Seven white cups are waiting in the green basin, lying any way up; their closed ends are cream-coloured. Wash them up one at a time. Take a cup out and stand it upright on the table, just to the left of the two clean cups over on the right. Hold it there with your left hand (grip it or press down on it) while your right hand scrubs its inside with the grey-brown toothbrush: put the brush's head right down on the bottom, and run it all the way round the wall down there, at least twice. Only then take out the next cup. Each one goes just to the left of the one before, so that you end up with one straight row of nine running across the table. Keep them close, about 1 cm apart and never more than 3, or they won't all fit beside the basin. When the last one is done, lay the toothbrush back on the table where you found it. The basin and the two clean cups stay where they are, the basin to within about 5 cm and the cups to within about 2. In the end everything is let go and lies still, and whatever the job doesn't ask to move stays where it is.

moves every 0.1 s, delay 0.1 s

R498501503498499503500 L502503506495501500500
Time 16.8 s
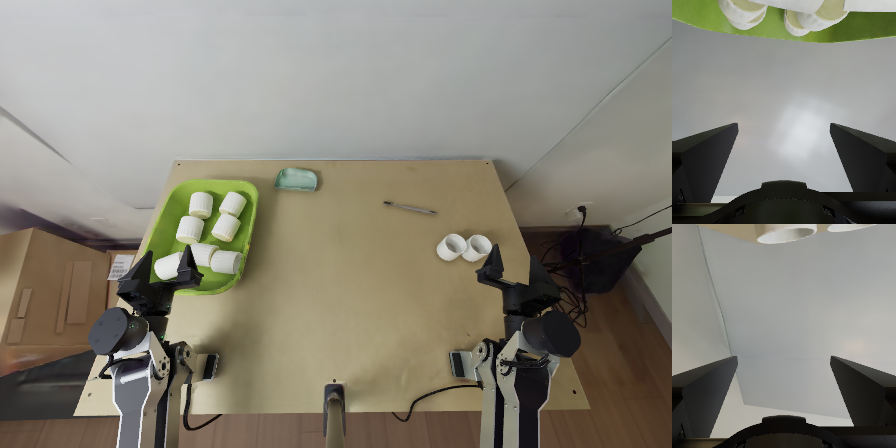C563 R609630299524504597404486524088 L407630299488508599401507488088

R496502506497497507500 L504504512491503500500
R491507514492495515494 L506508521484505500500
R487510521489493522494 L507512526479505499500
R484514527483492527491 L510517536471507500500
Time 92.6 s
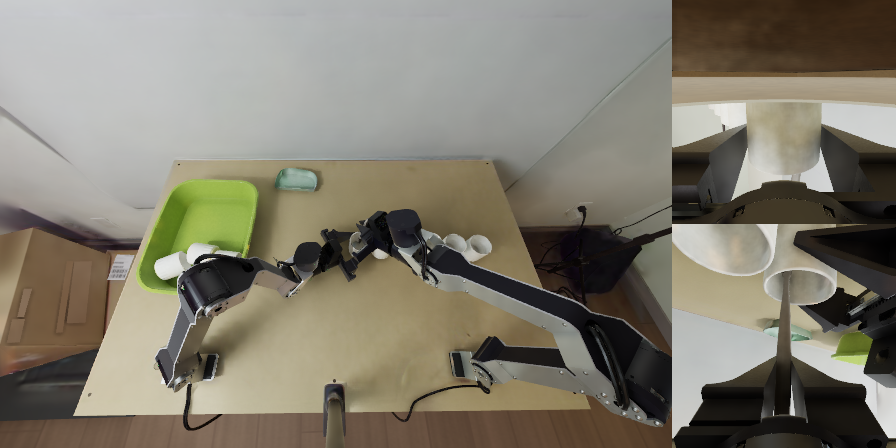C563 R520643323447558562425503434010 L524662318586520548452498588061

R491500491492499508492
R495501488490499504492
R498500487489498501492
R502501486488498497492
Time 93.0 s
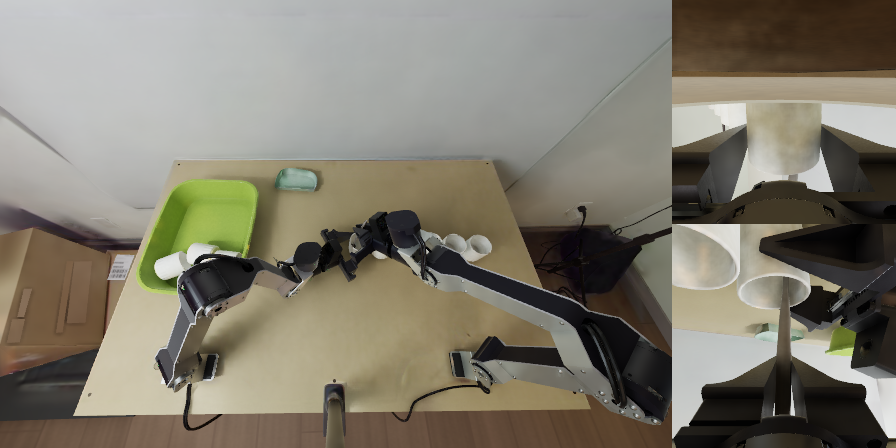C563 R518644320443560556425489435009 L524662318586520548452498588061

R506500487489498494492
R509499491493498491492
R511499494496498489492
R512498500501499489492
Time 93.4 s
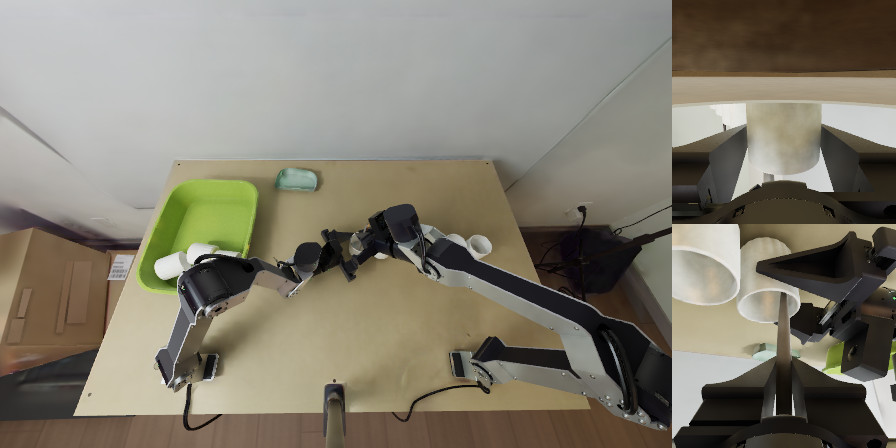C563 R521645316448571547425488435009 L525662317586520547452498588061

R512498504504499489492
R509497508508499492492
R506498511510499495492
R501497513512499500492
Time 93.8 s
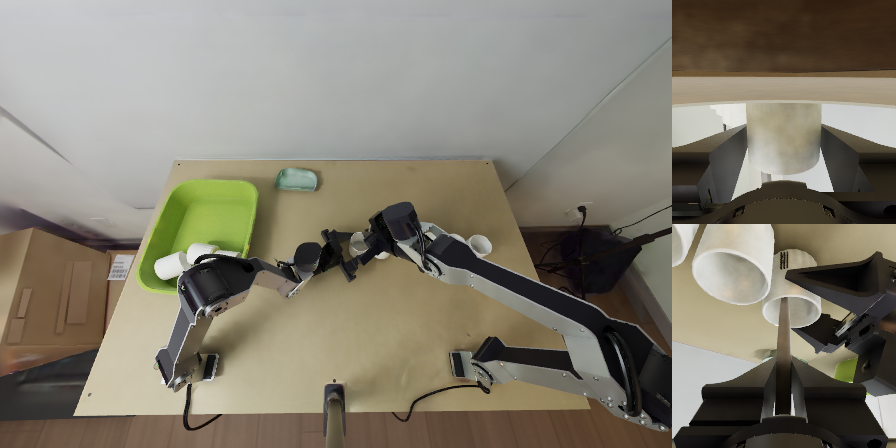C563 R525644318457574552425502434009 L525662317586520547452498588061

R497498512512499503492
R494498510509499507492
R491499508507499509492
R489499504503499511492
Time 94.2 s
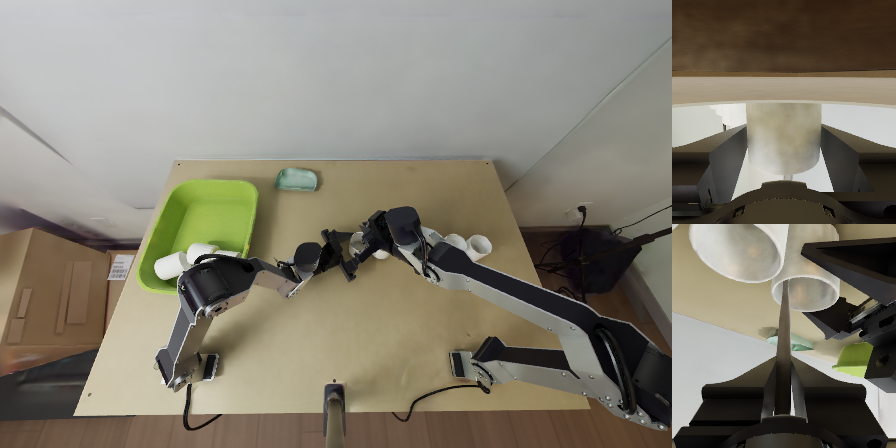C563 R522643322452563561425507434009 L524662317586520547452498588061

R489499501500499512492
R490499496496499510492
R492501492492500508492
R495500489490499504492
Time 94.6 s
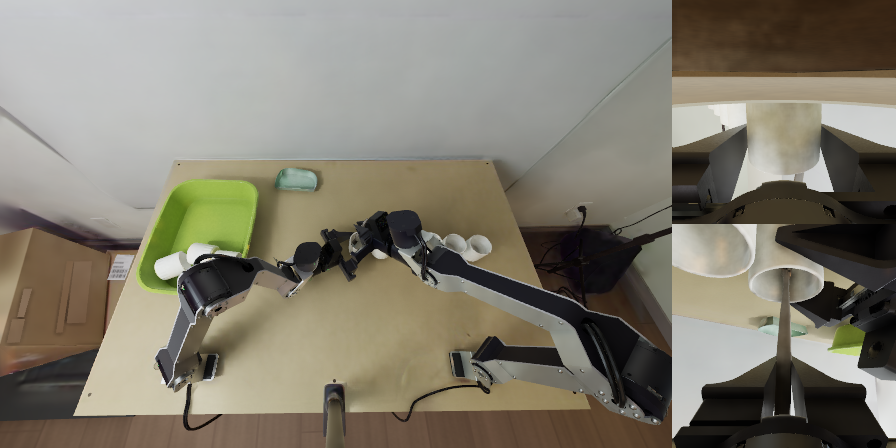C563 R518643322443556560425495434009 L524662318586520548452498588061

R497500486488498501492
R502500486488498497492
R506500487490498494492
R509499491493498491492
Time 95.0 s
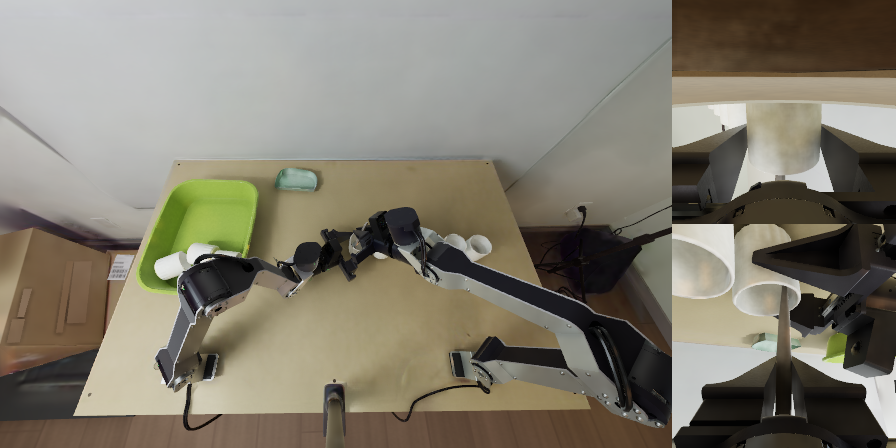C563 R519645317444565551425486435009 L524662318586520548452498588061

R511499494496498489492
R512499500500498489492
R512498504504499489492
R509497509508500492492
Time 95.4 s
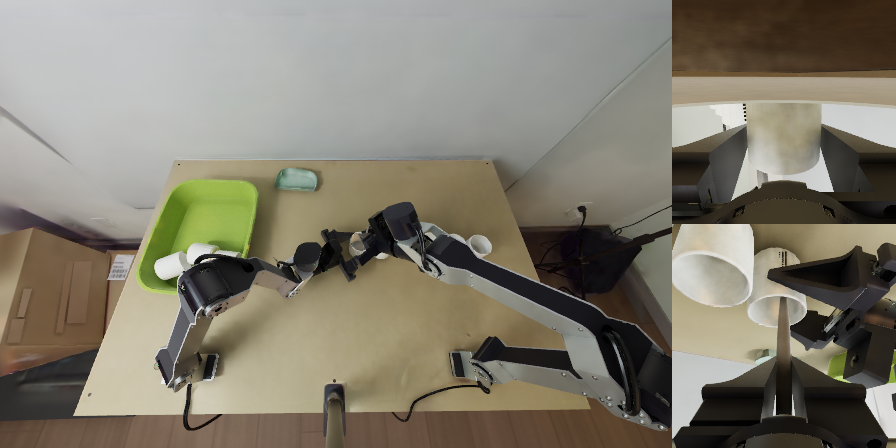C563 R523645316453574548425494434009 L524662317586520547452498588061

R507497511511500495492
R501497513512499500492
R497498512511498503492
R493498510509499506492
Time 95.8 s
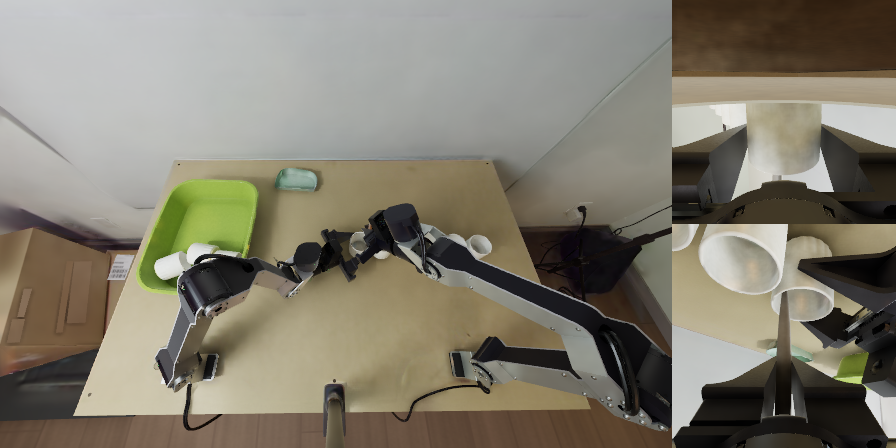C563 R524644320455569557425507434009 L524662317586520547452498588061

R491498508508499509492
R489499504504499511492
R488499500500499512492
R490499495495499510492
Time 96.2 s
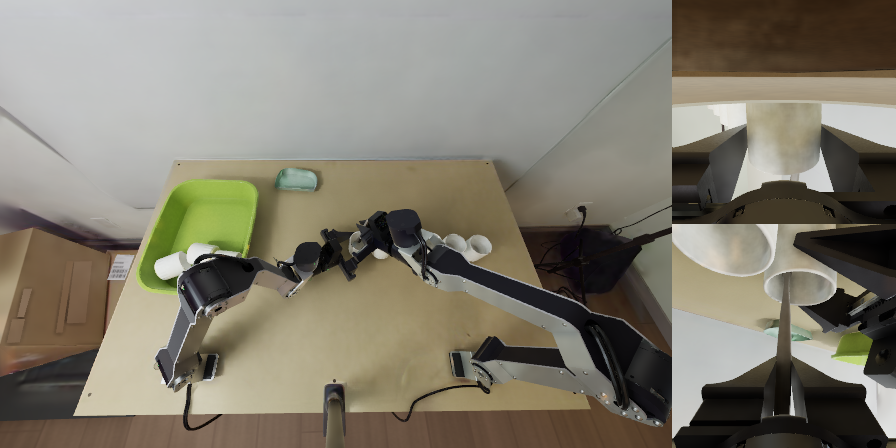C563 R520643323447558562425503434009 L524662318586520548451498587061

R491500492492499508492
R495500489490499504492
R498500487488499501492
R503500487488498497492
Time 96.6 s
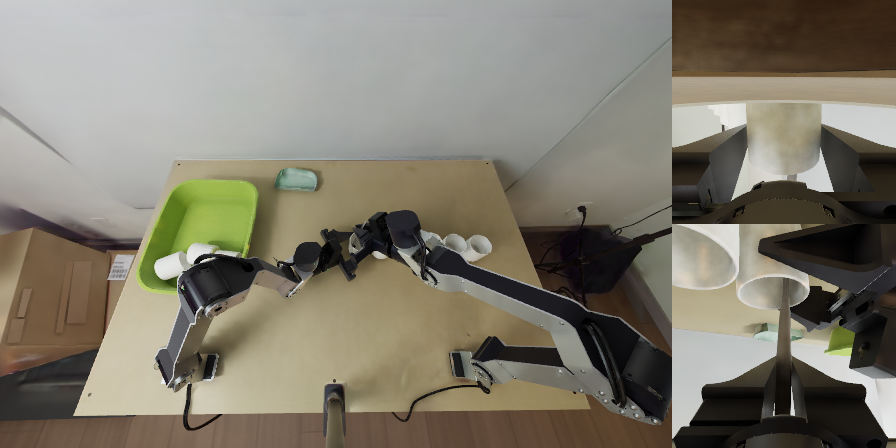C563 R518644319443560556425489435009 L524662318586520548452498587061

R506500487490497494492
R508495495497498492492
R509491503504499491492
R506483507507500495492
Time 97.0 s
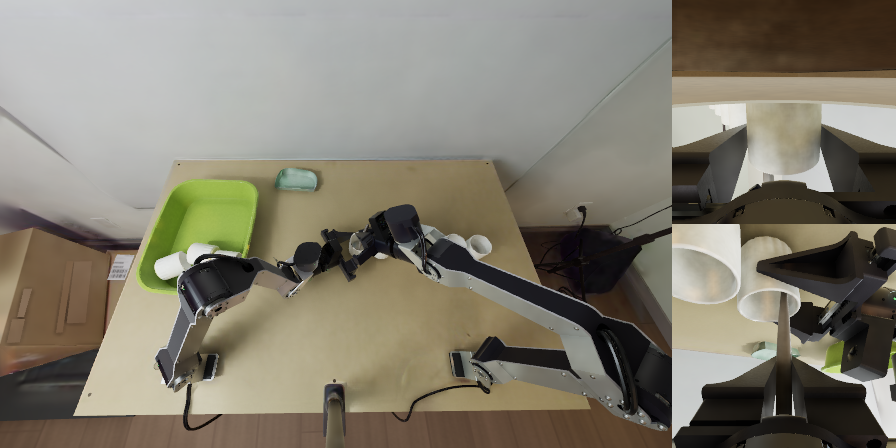C563 R521645316447569549425490435009 L524662318586520547452498588061

R500474507507499500492
R498460506506499502492
R499452505504500501492
R499452504504500501492
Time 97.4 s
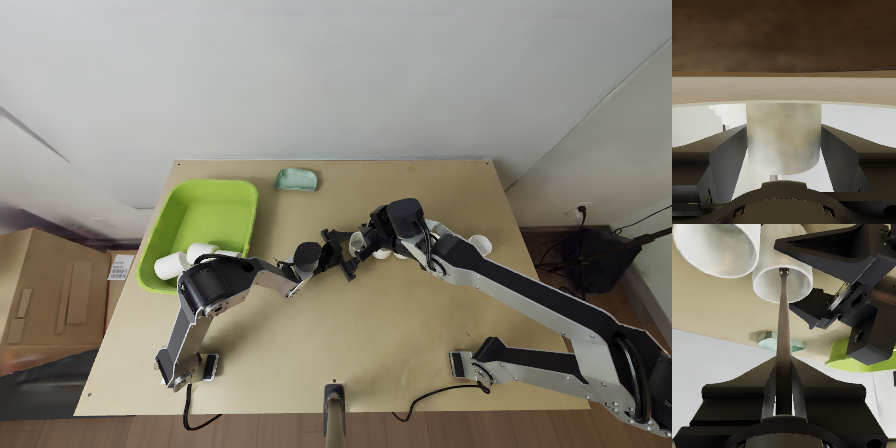C563 R522637318450569553425496434009 L524662318586520547452498588061

R498456503503500502492
R499470501 L499499500501500500514
R499479501 L499497500501500500512
R500488500 L500497501501500499510
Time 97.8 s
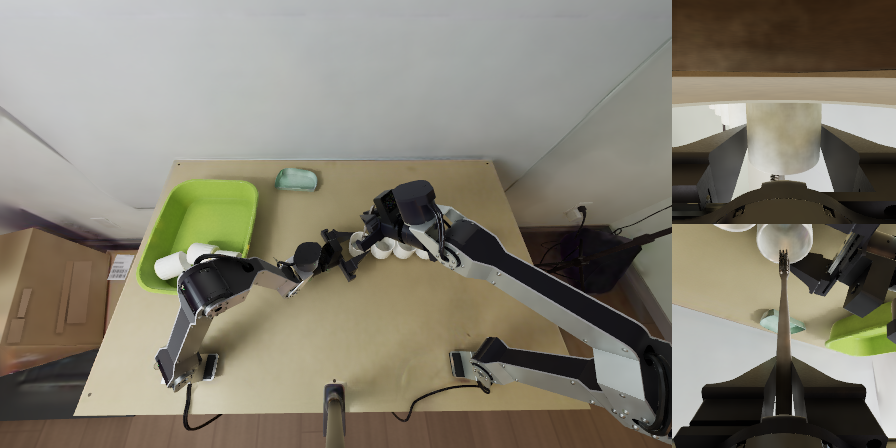C563 R521625319449567554425496434009 L524662318586519547452498588066

R500492500
R500495499
R500495500
R500495500
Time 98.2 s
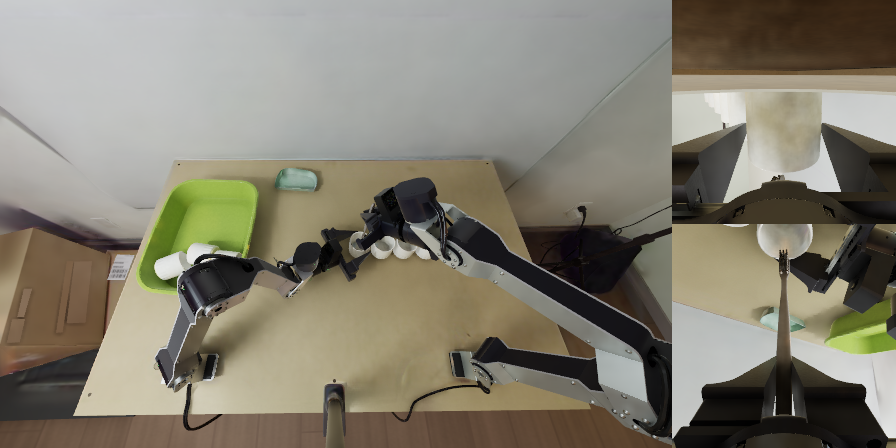C563 R521623319449567554425496434009 L524661318586519548452498588071

R500496500
R500498500
hold
hold
